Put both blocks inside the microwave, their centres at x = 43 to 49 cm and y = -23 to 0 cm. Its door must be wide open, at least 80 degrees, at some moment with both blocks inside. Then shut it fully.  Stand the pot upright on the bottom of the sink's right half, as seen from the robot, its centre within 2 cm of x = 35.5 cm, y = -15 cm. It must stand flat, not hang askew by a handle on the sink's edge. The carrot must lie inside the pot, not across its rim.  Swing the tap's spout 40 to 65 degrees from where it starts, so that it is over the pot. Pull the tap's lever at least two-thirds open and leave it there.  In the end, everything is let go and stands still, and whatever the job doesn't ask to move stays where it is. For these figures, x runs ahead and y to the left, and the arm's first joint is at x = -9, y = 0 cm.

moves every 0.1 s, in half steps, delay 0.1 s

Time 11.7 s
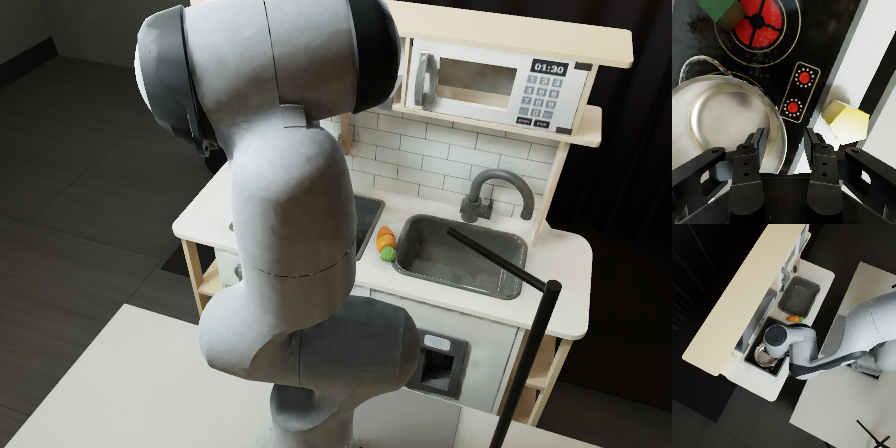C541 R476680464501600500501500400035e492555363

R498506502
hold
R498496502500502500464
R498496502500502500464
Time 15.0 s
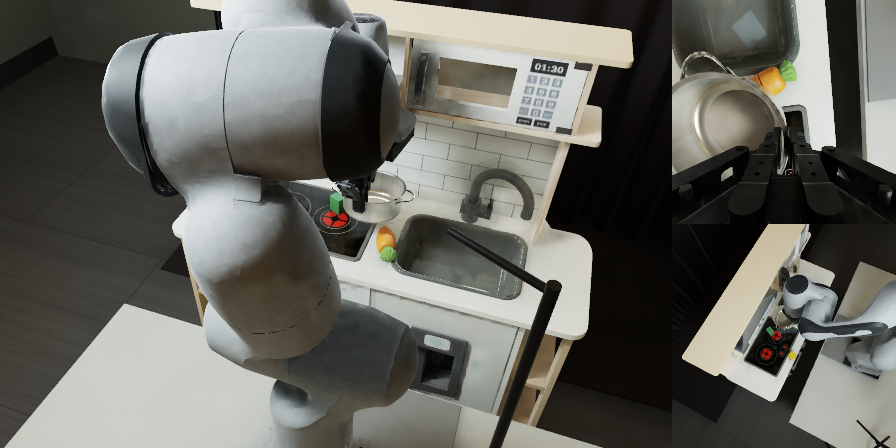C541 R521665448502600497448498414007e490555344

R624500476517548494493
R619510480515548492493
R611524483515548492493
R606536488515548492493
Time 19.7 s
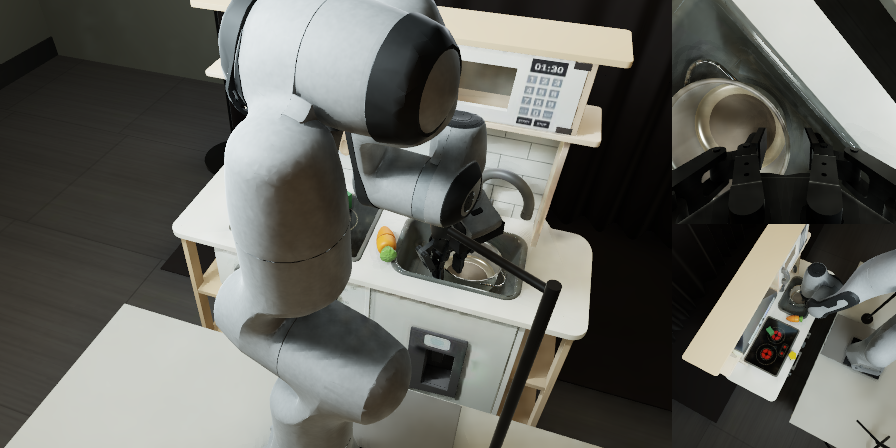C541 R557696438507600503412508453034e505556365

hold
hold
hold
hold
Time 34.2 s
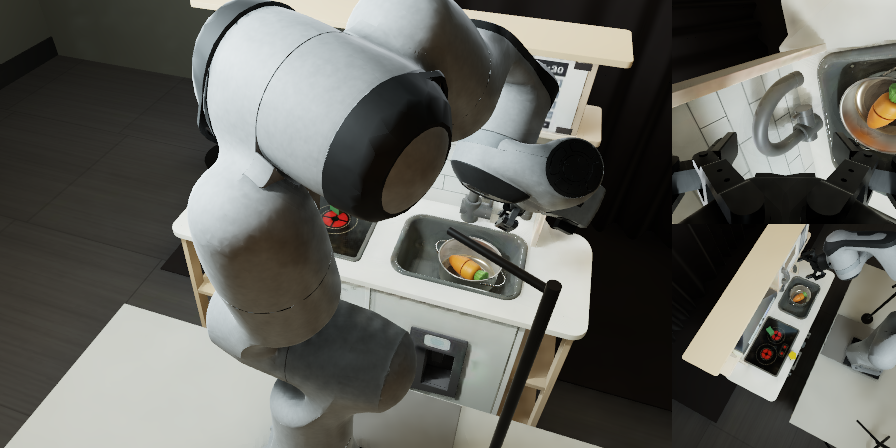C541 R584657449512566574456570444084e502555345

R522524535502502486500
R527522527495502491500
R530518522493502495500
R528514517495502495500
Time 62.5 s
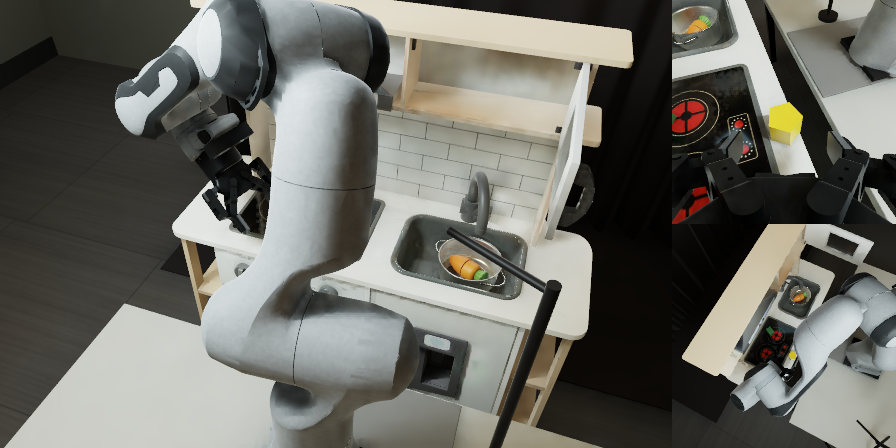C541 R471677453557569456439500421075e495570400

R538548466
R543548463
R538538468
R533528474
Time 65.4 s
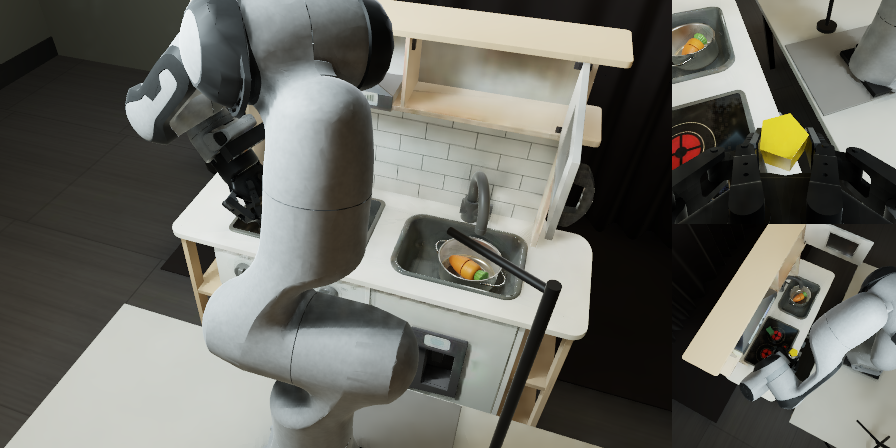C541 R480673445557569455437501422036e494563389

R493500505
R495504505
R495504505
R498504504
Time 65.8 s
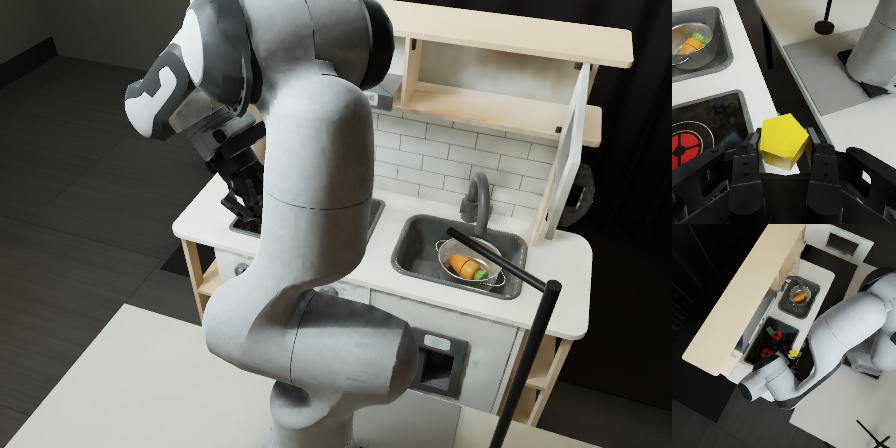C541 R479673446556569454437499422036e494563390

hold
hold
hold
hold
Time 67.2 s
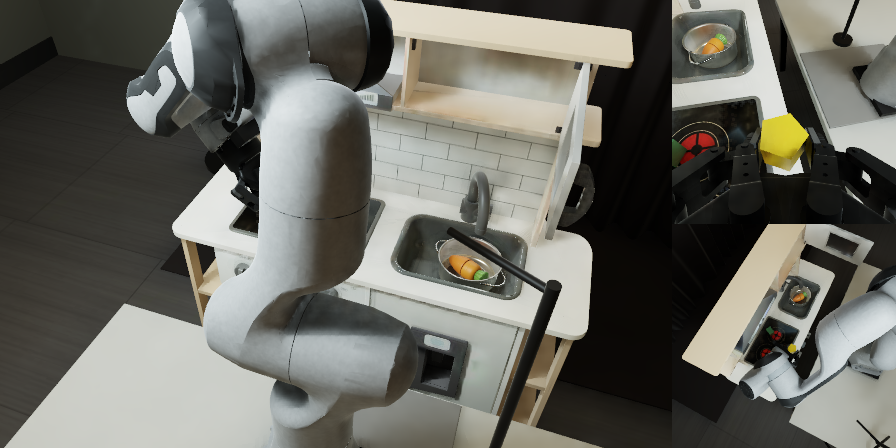C541 R488664449562570465455495411036e491560376

R654366478512414487490
R654370476512416487490
R652374475509416489490
R646384475507416489490
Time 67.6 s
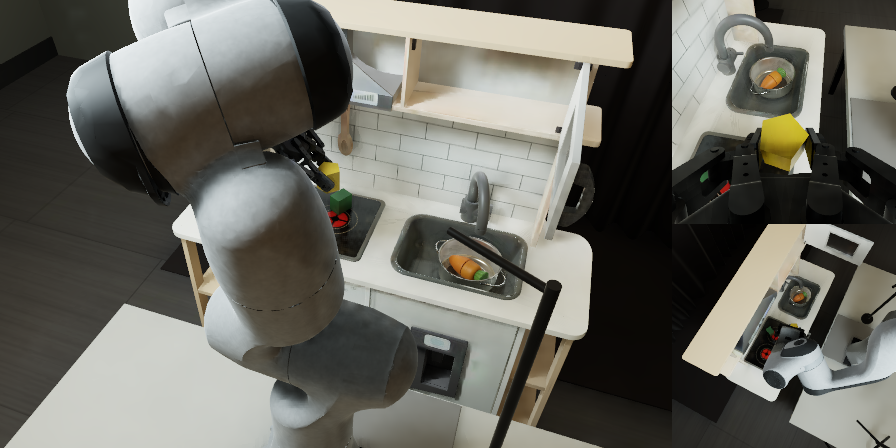C541 R509645449573569494492499400036e482558343

R640394474505414491490
R638408476505414493490
R634420475505414495490
R632434477505416495490
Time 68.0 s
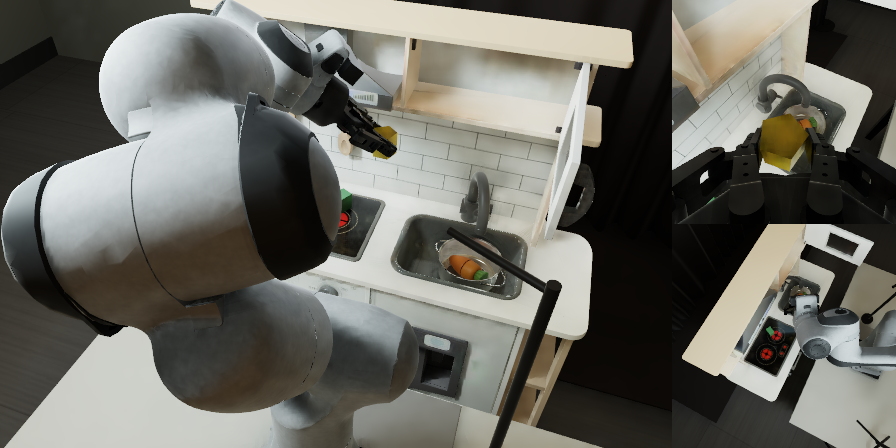C541 R532627448571566524531501405036e481565317

R625442478503416494490
R615452483503420494490
R608456488503422494490
R597462499505428495490e609536442
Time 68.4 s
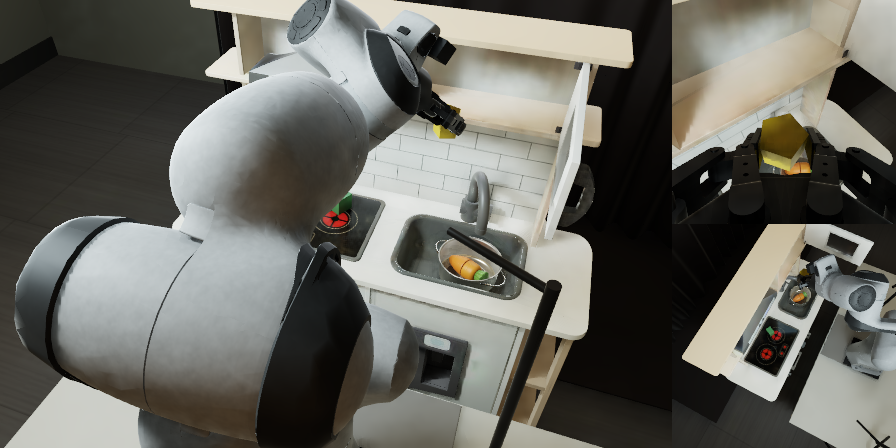C541 R556618445559565548563500422036e488572304

R587464512505432495490e628532454
R572470537505442495490
R564474556505450495490
R553488579505466495490
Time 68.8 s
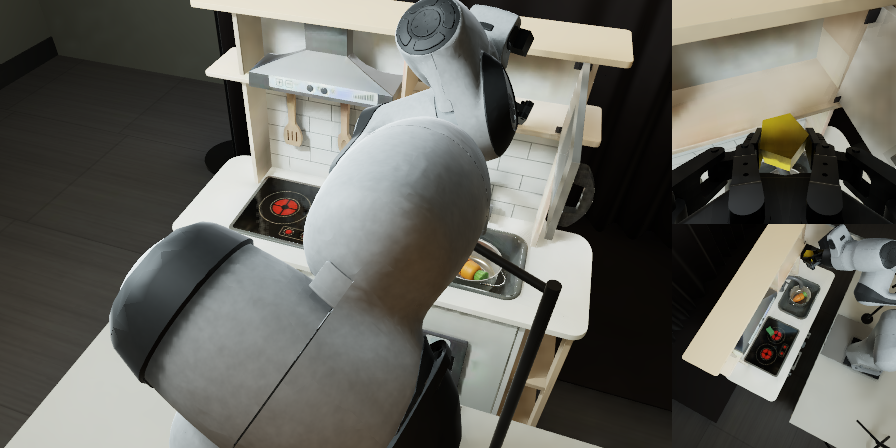C541 R570614445545565561580501440036e500574300

R547504596503476494490
R544518608501486494490
R544526610499490494490
R538530593499492492490
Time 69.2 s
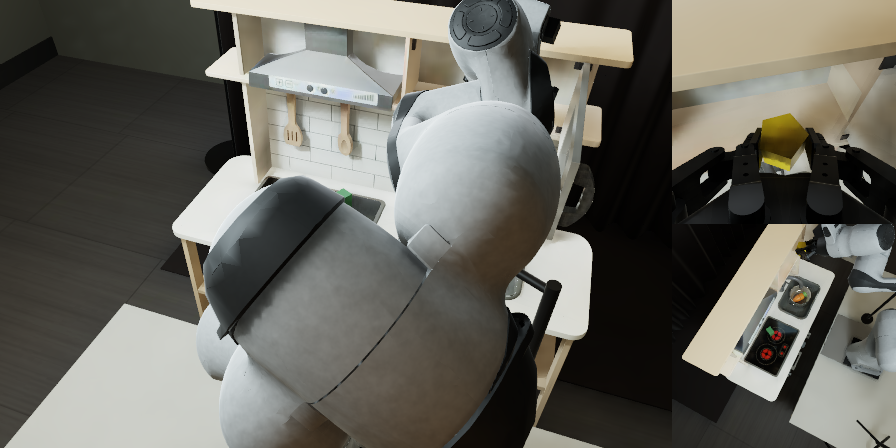C541 R577614454539563567585502448036e511571306

R529530576499494494490
R522526557500494496490
R513524546502496498490
R506514533506496499490
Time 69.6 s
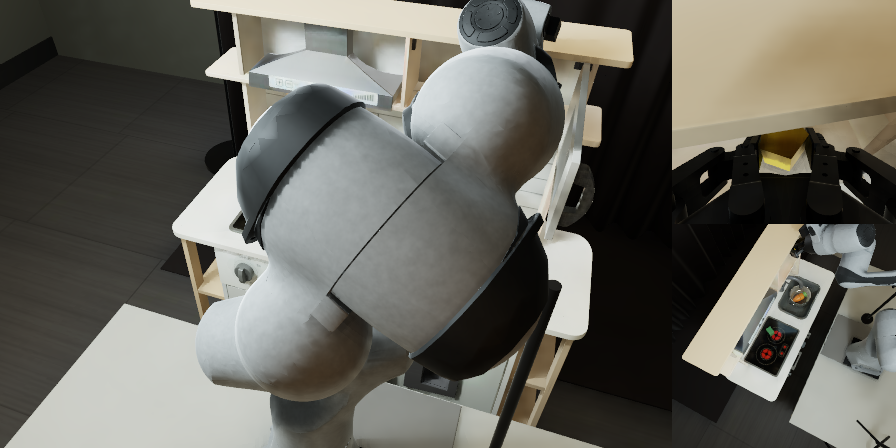C541 R582619464540565565586498449036e514563320

R501506524506496499490
R498502518506496499490
R496500516506496499490
R494500513506496499490
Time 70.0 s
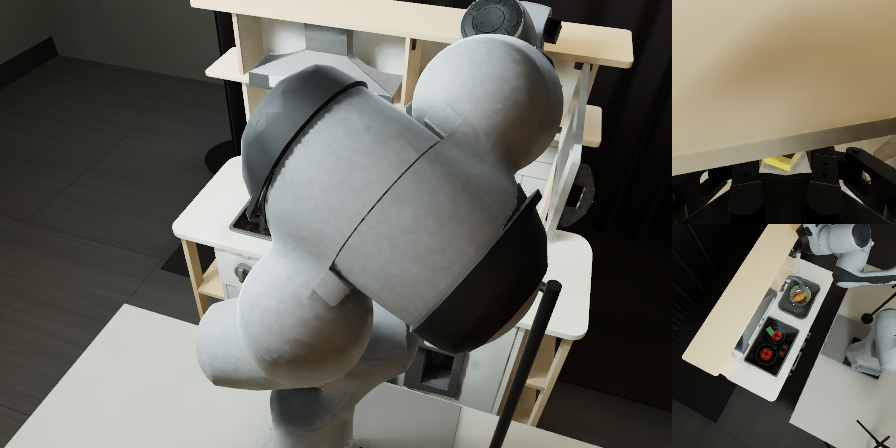C541 R583620465540564565586499449036e515562323

R494500513504496498490
R495502511502496498519
R495504509502496500519
R497502506502498500519
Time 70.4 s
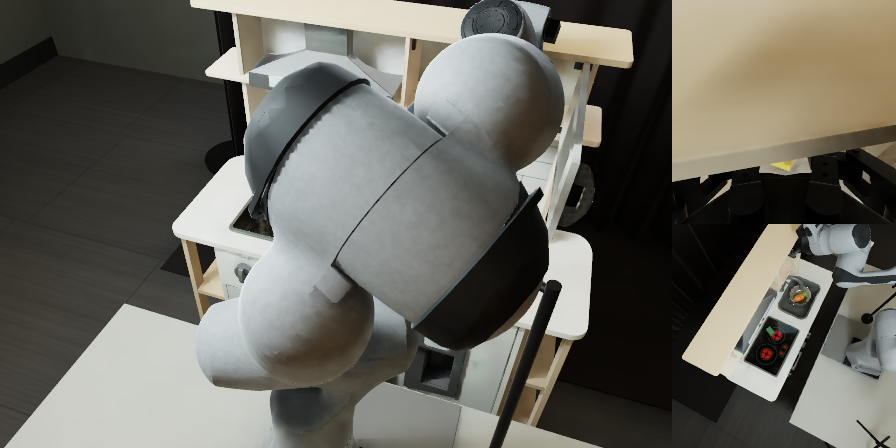C541 R582620466539563567587499450041e515562324

R500500502500498500513
hold
hold
hold
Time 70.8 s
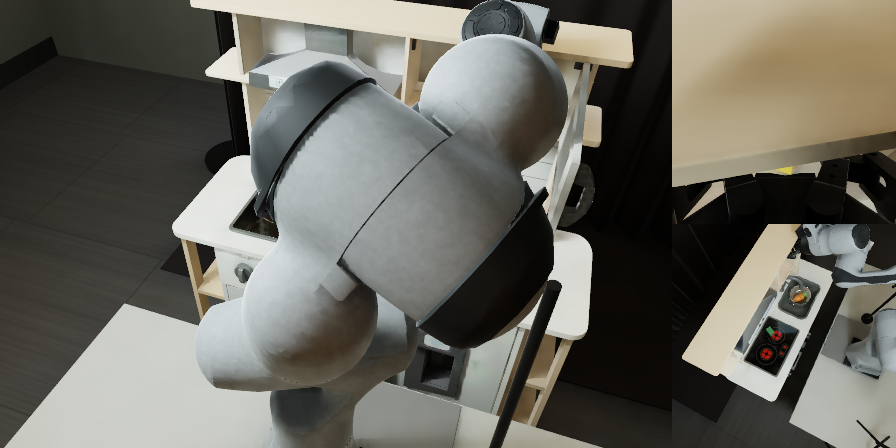C541 R582620467538562568587500451055e516562324

hold
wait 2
R487490474
R475480453
R453466416
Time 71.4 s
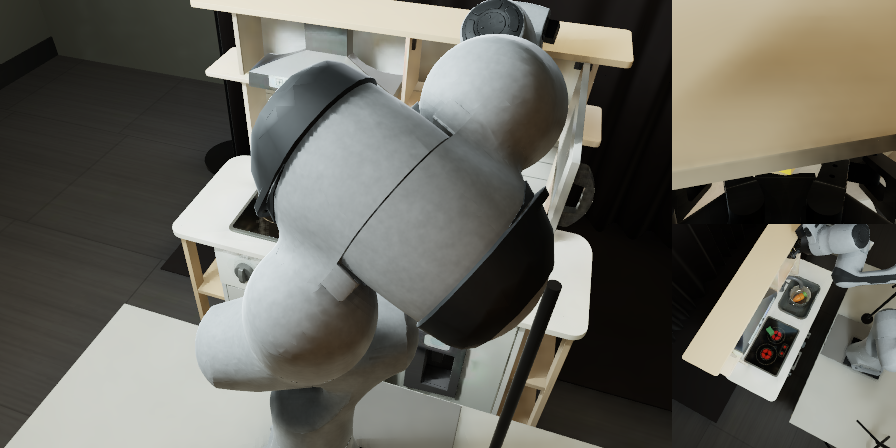C541 R582620467539563567587500451055e516563323

R435454384
R406454372502500500500
R382458372
R349472412502502500500
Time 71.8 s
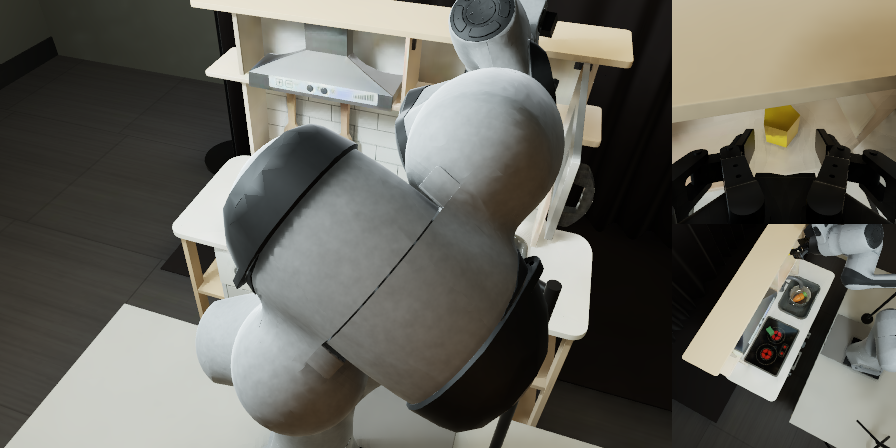C541 R577614457540564565586499449055e512568310

R329486450502506502500
R319500485500510504500
R322512504497514506500
R338532509495516507500
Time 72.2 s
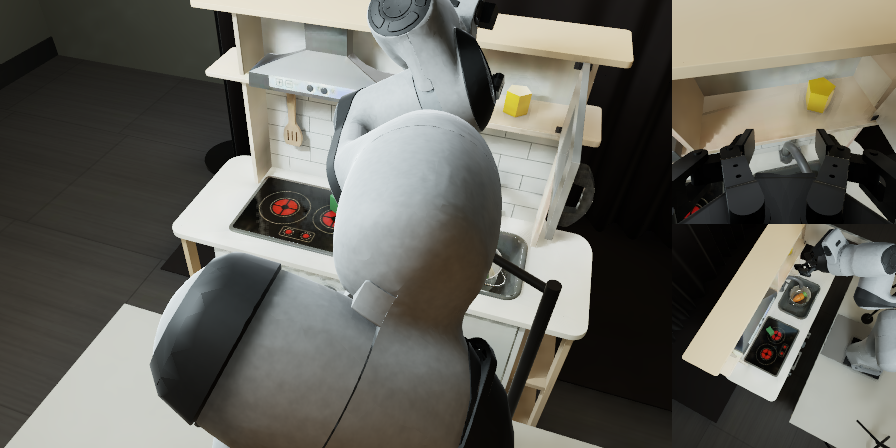C541 R553608452542563566585498447055e505577297

R352546509495516507500
R370576509495516507505
R380600510495516507505
R392630512493518509506
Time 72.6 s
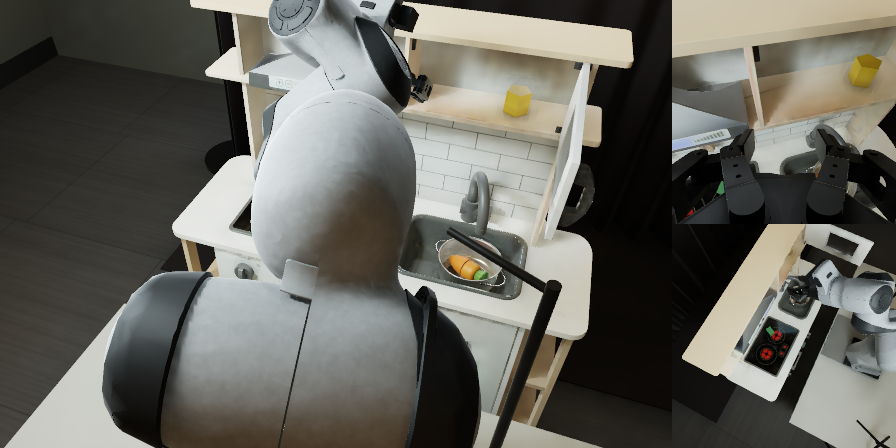C541 R528613455546563563581499441059e499574300

R402648511491518509500
R410658512491518507500
R416660514493518507500
R422660515493518505500e447440611
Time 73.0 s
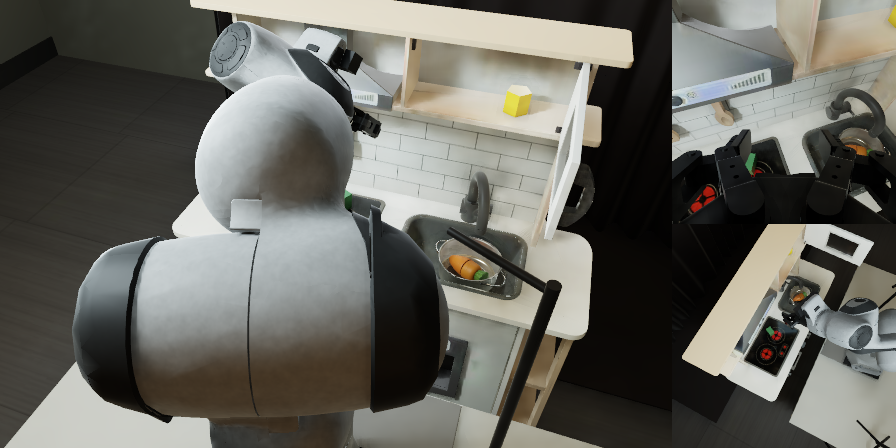C541 R513630457548566558577500436061e495569307

R425658518494518503500e451440627
R425658520494516503500
R423658523493516505500
R451644541493514505500
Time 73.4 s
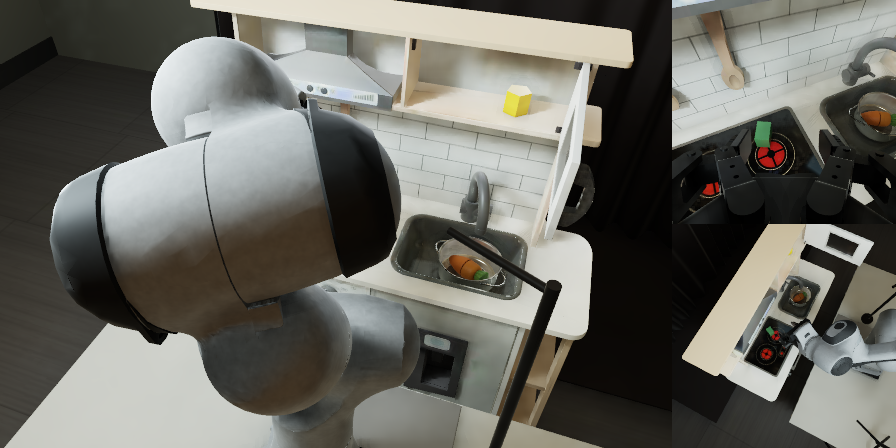C541 R500652459552567553572500430061e489561322

R477632558493512505500
R519618579493510505500
R548610592493508507500
R542584569493506507500
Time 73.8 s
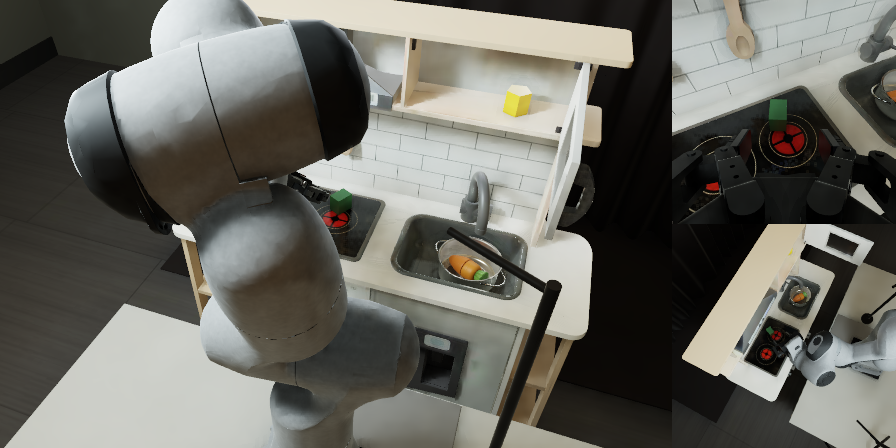C541 R496668466555566551569499428061e486556344

R525560543493504507500
R506536519495502505500
R498516504
R498506496
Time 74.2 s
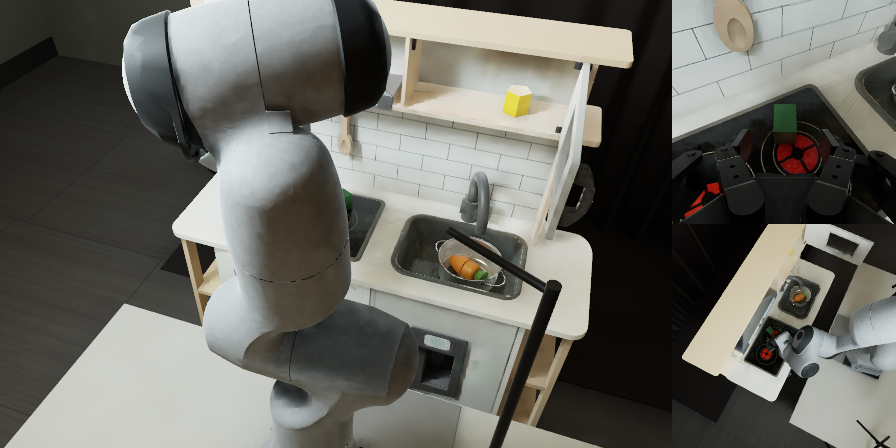C541 R500676474554569548568498427061e490555361

R501504492
R505504493
R509504493
R509504493
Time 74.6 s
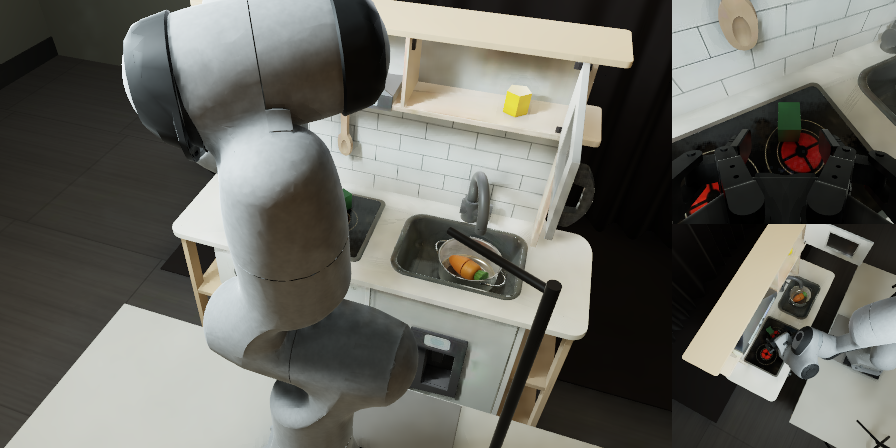C541 R500676474554569549568499427061e490555362

R505504493
R501504492
R499502494
R498500496
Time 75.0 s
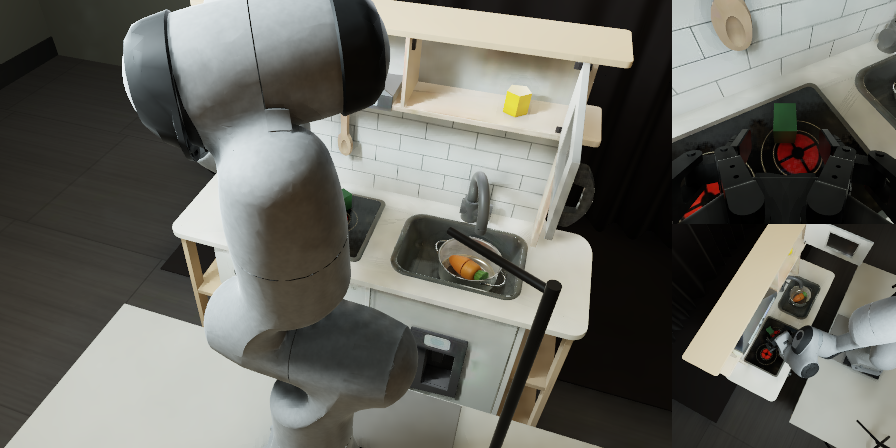C541 R500677473554569548568499426061e490555362

hold
hold
hold
hold
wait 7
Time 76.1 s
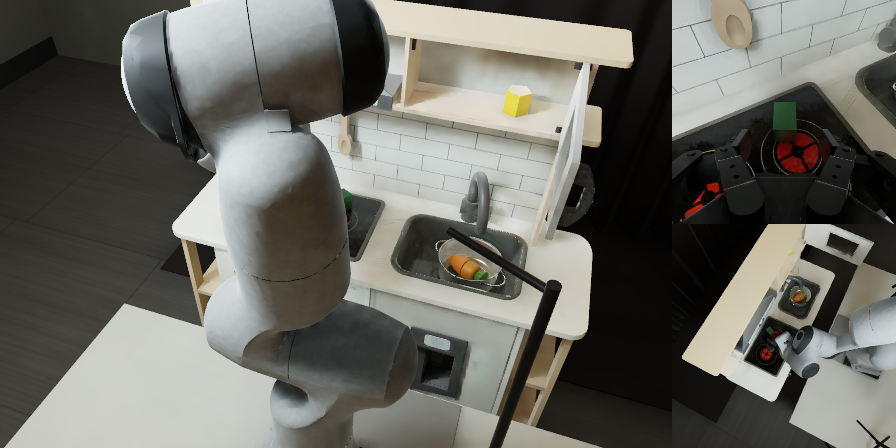C541 R500677473554569548568499426061e490555361

hold
hold
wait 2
R516518520500498500511
R532536540500496500511
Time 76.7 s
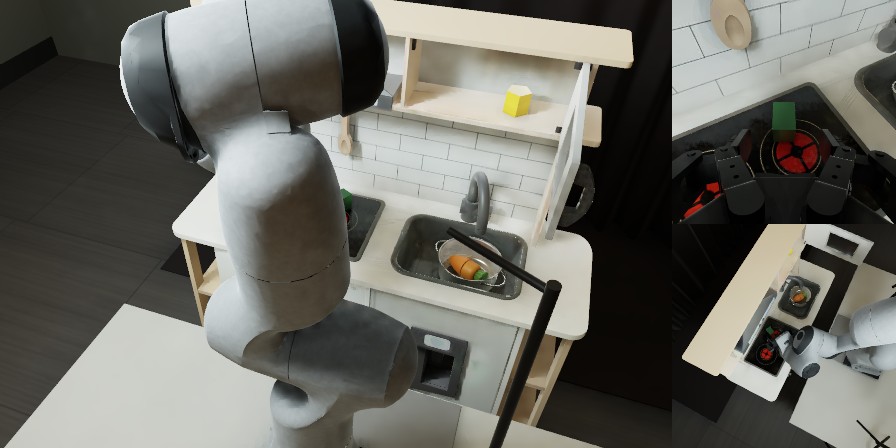C541 R501677473554569549568499427061e490555362

R541550549500498502513
R542564555495500505500
R532568558495500507500
R524566557495500507500
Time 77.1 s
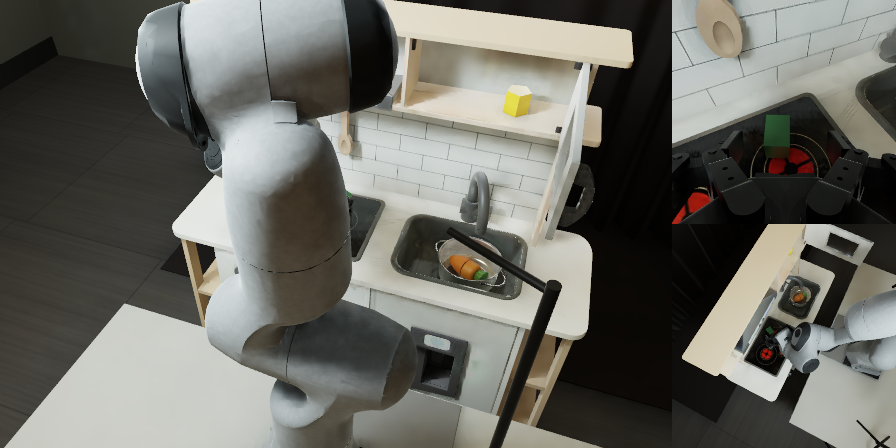C541 R507680476554567551569499428074e493556367

R513552548495500507500
R506538539495502505500
R502526532
R501518526
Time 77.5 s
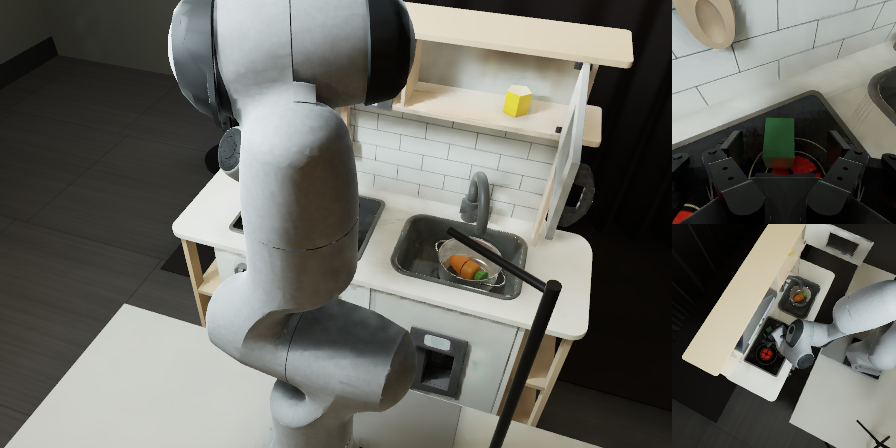C541 R508685479553569550570499428074e496557373

R503518525500500502460
R503518523498500502460
R504518521498502502460
R504518515498502502460
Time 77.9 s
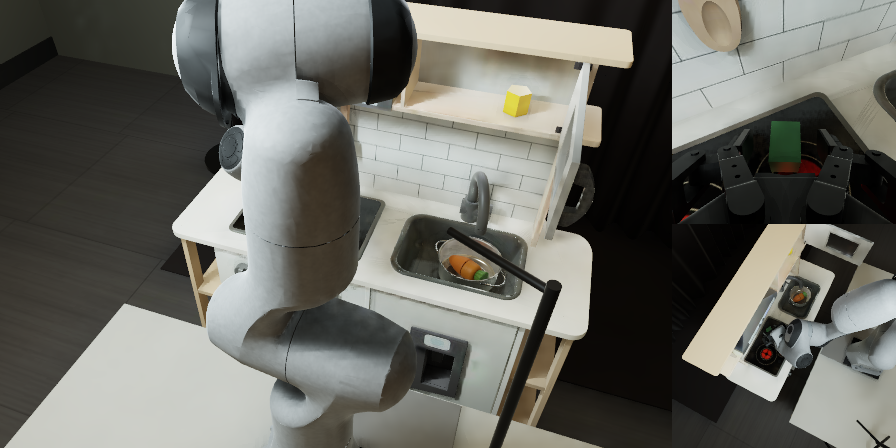C541 R508685481552569550570500428041e497558375

R503514508498502500460
R502508502498500498466
R500502498500500498476
R499500494500500500475
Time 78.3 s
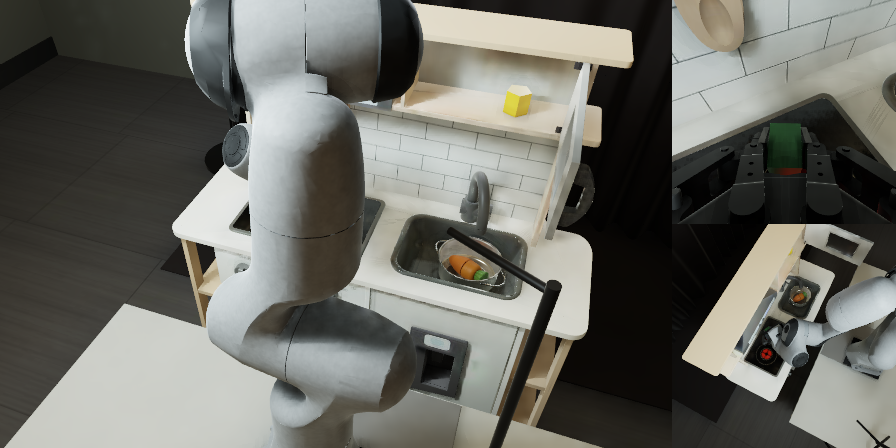C541 R509686483552569550569500428025e498558377

R496484483500500500475
R493466477
R478448433
R463430389
R466432393
R478436415503498494490
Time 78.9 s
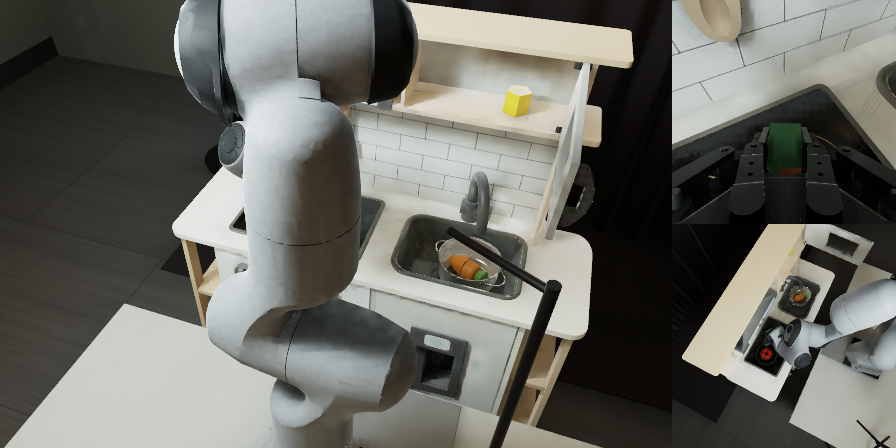C541 R506685478551571548569500428025e496557374

R493448443505500495490
R498464464
R499476474
R496482479
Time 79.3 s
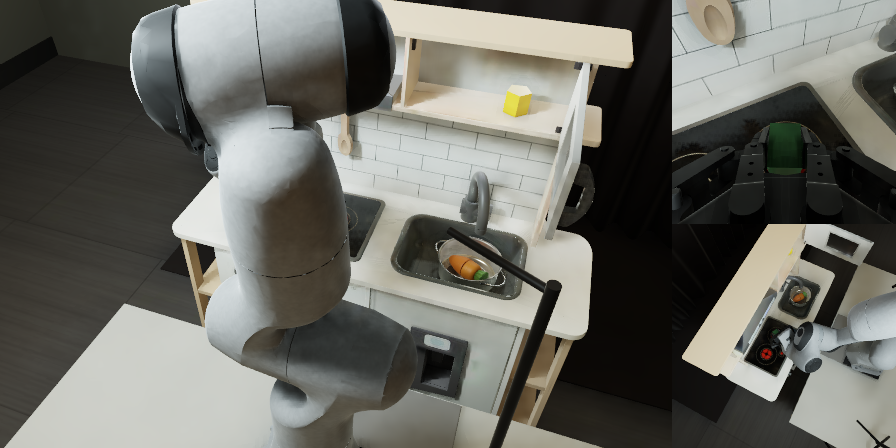C541 R504680472552569550569499428025e491555362

R496482481
R497480488
R499480494
R500486498
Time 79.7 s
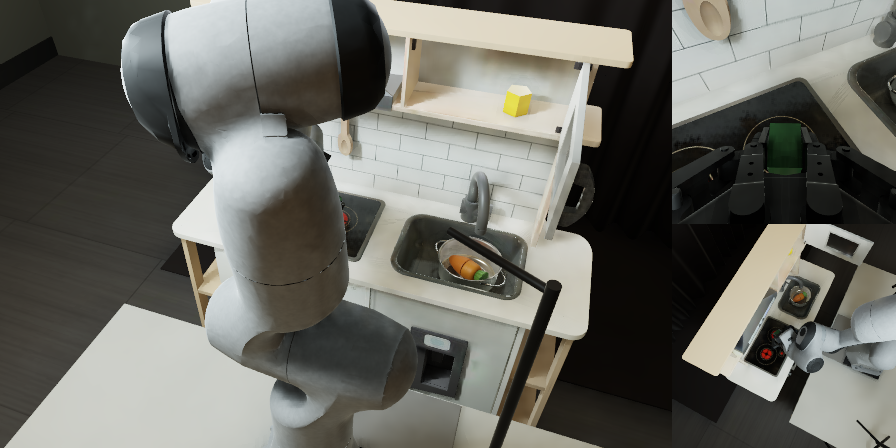C541 R504679470552570549569499428025e490555360

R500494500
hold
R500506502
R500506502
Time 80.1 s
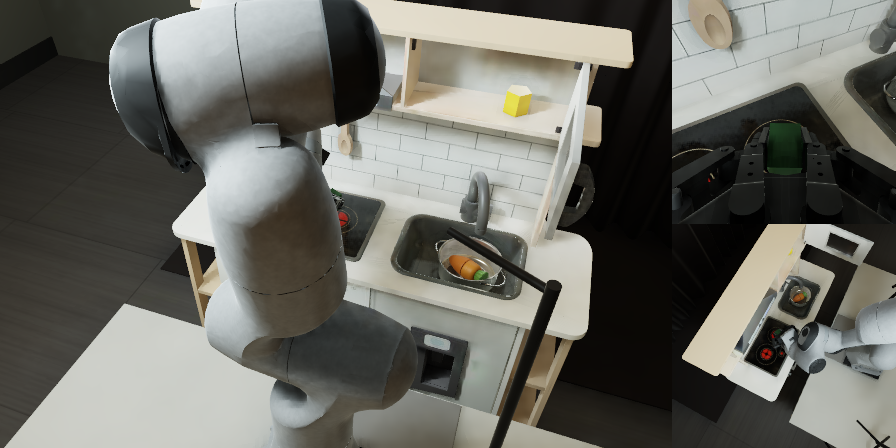C541 R504677469553569550569500428025e488555355

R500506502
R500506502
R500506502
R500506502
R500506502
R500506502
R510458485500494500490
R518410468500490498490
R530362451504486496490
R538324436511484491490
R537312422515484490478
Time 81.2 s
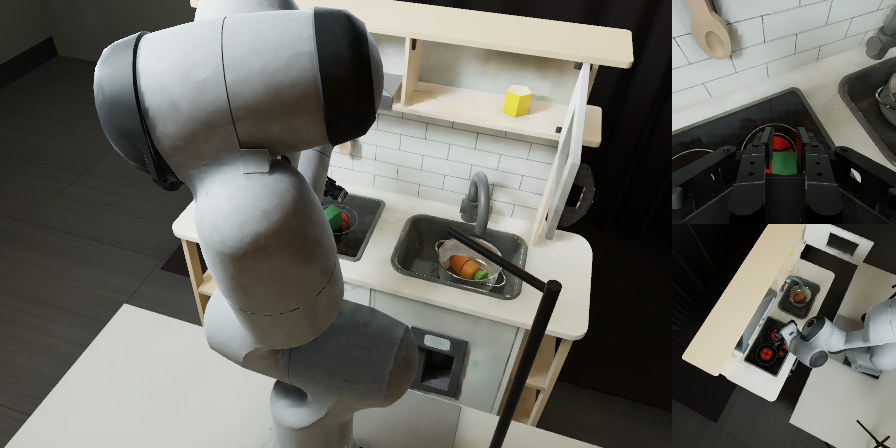C541 R507669468549572549572498431016e488556346

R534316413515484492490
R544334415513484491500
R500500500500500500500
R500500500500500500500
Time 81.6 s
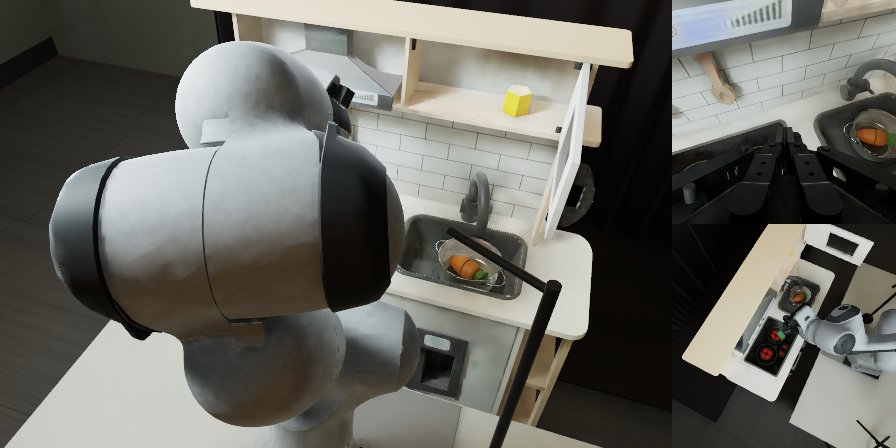C541 R512642460546568557578500437001e489563317

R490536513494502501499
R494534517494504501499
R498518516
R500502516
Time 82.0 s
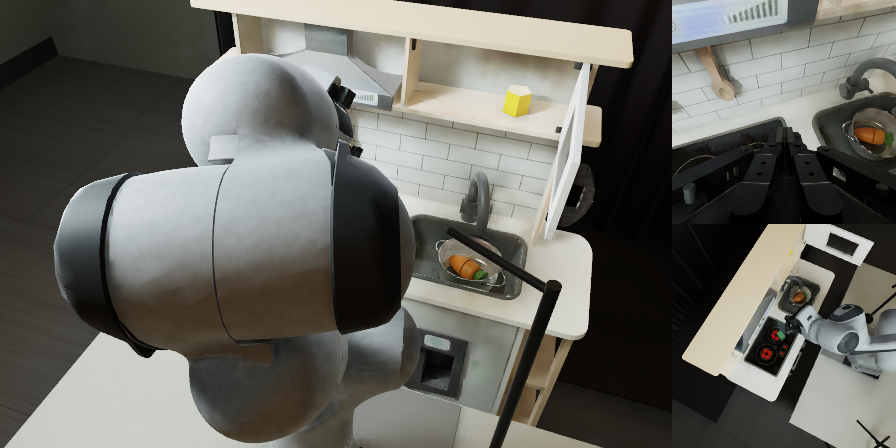C541 R511645459545570556578499438001e491564315

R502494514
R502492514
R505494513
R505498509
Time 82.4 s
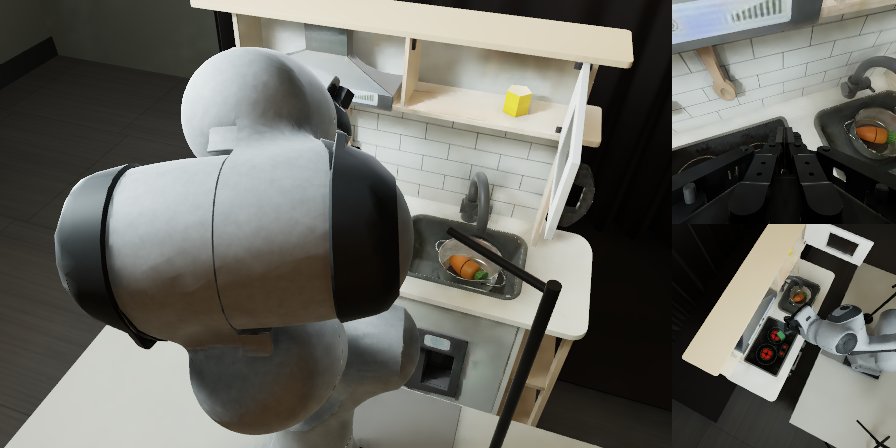C541 R511644460545570556578500437001e490564316

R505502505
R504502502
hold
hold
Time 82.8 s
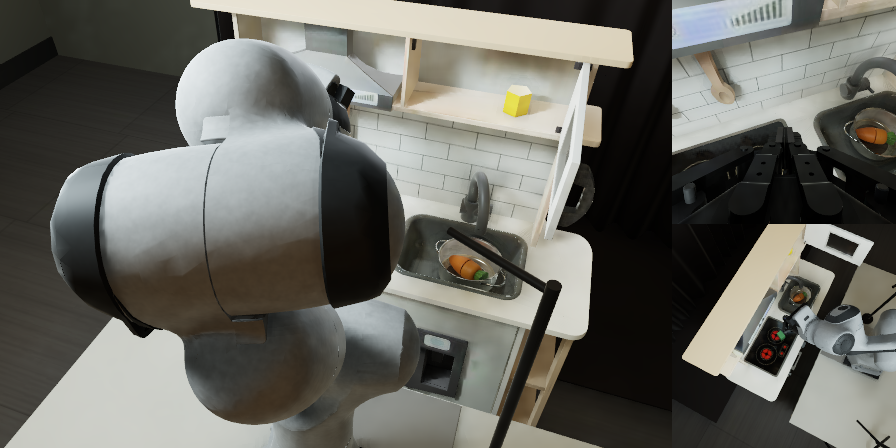C541 R512645461546570555577500436001e489563318

hold
hold
R469534488502504498540
R438570481500508498540
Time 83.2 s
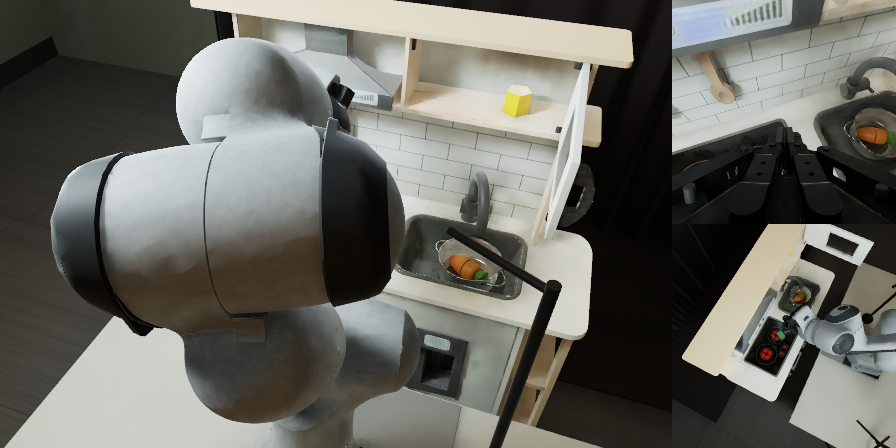C541 R511645461546569555577500436001e489563319

R413604472498512498540
R406624463496514498540
R427626471494514497536
R448622482494514497523
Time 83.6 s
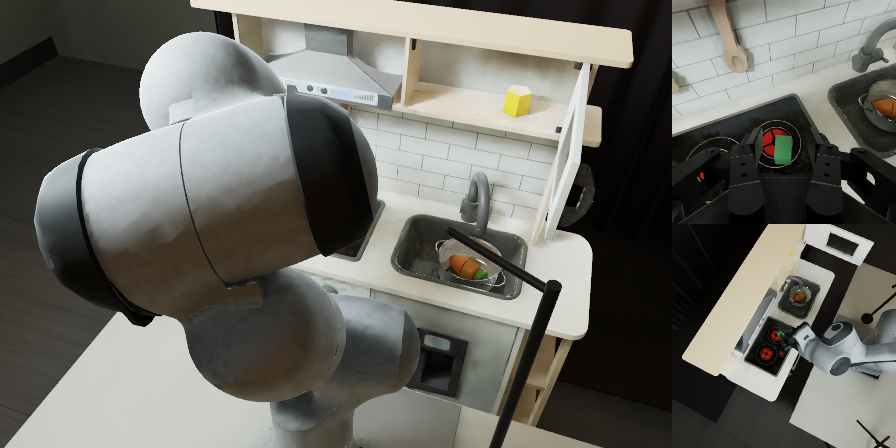C541 R495660457549569553573501432054e484560326

R493614507496510498510
R528608533496508498500
R534576536496506502500
R523548531493504505500
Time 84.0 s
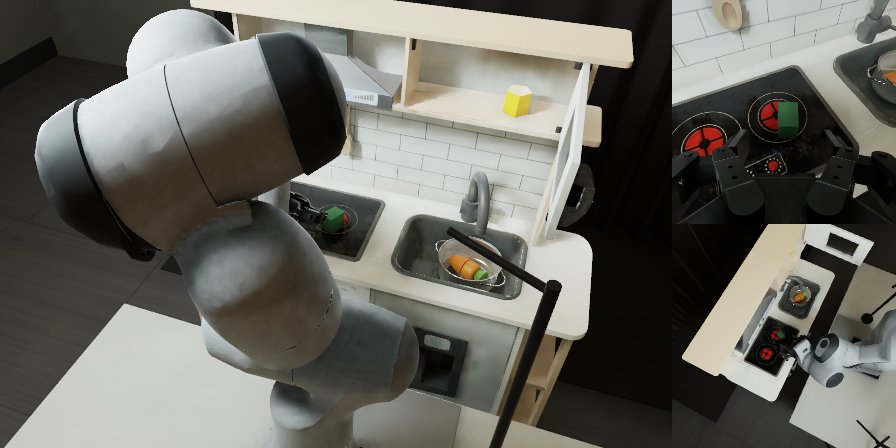C541 R495676457553568551570500428064e482557340

R508522521496502504500
R499502512
R499494506
R502494500
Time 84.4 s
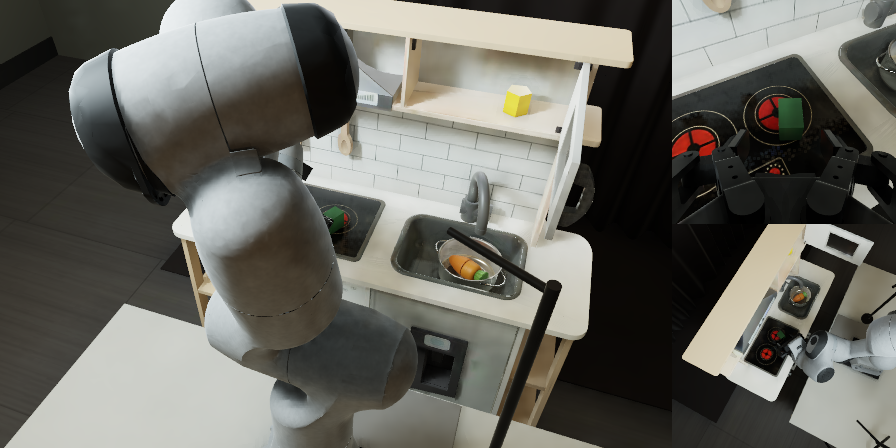C541 R496679460551571549569500428064e483556350

R504494498
R506494499
R506496499
R506496499
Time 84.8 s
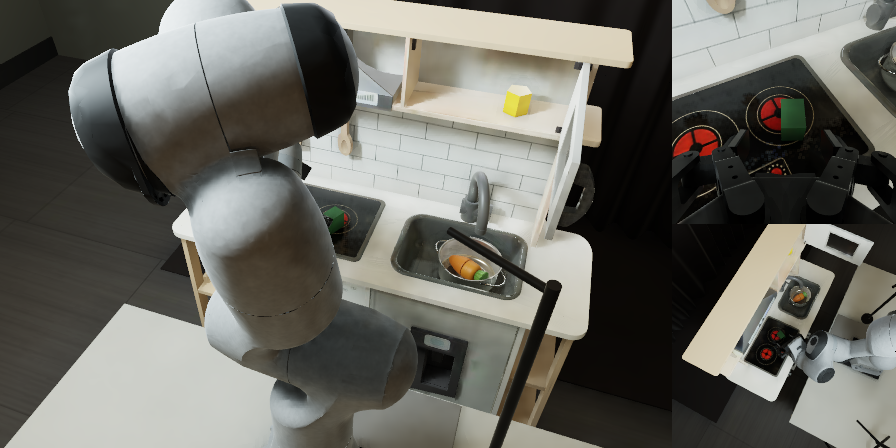C541 R496679460551571549570500428064e483556350

R506496499
R504496498
R502496498
R500496498
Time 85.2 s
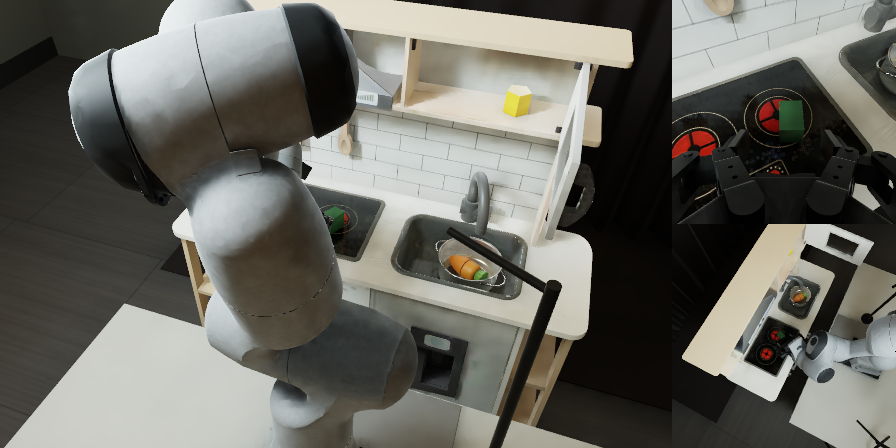C541 R496679460552570549569499428064e483556350

R500496498
hold
hold
hold
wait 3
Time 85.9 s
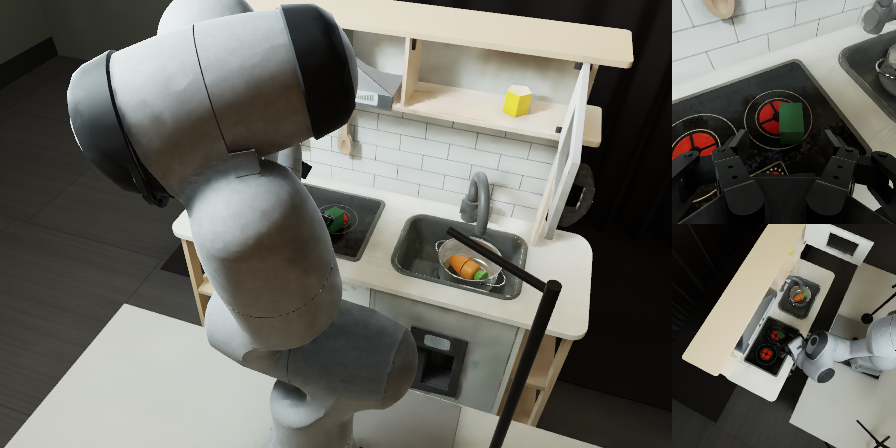C541 R496678461552570549569500428064e483556349

R500502496
R500502496
R513510495498490500500
R527518497500482500500
R535534508500484502500
R542548519498492504500
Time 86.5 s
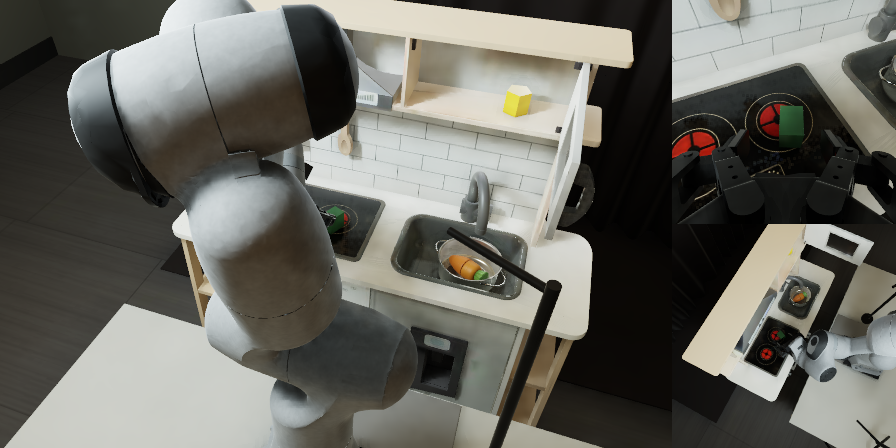C541 R498679461551567554574499433064e484556350

R537556526495498505500
R525562531493500509500
R512552532493502511500
R504542531493502509500
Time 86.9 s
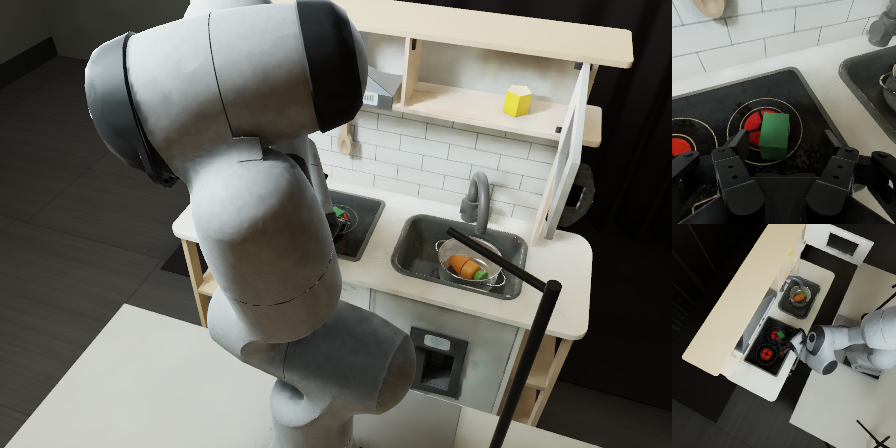C541 R504682461551566555575498434064e485555354

R501530526495502507500
R501524522495500505500
R502520520497500506460
R502520518497500506460
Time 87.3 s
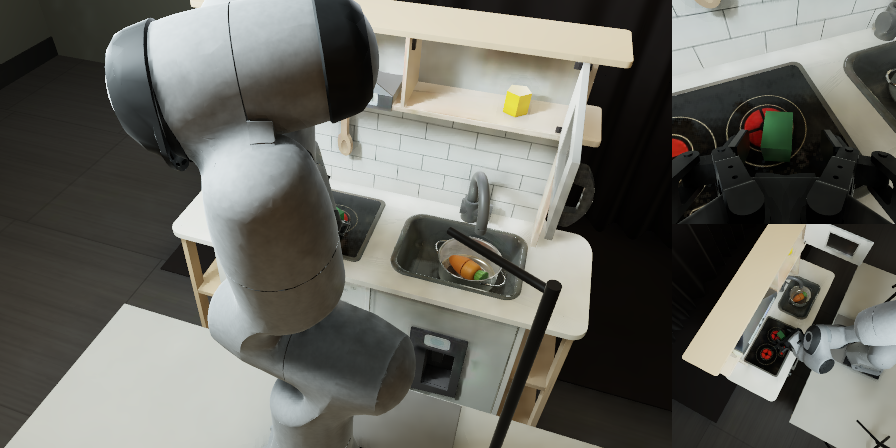C541 R504684463550567555575498434063e487555359

R502520514495502505460
R501520510495502505460
R500518504496500504469
R496516498496500504475
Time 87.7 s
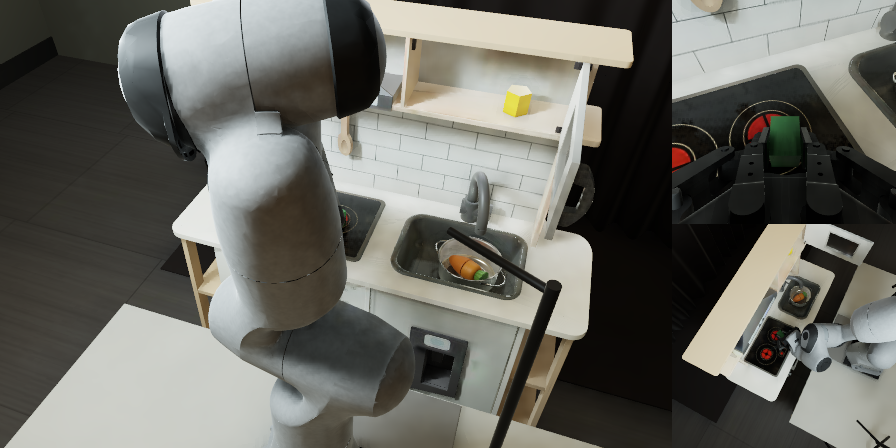C541 R504685466549568554574500433025e489555361

R495516489496500502475
R495514487496500502475
R496494485
R496472485
R496440485
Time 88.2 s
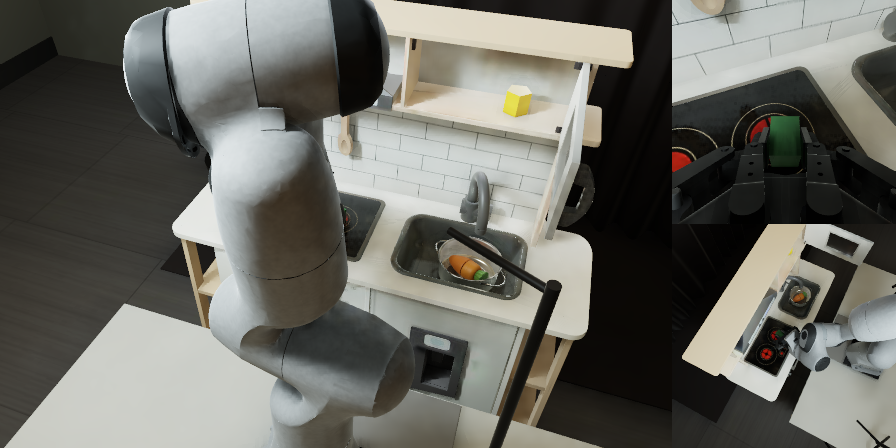C541 R504685467549568554574500433025e489555361

R496406485
R495408487
R495418487506496497490
R492444479506496497490
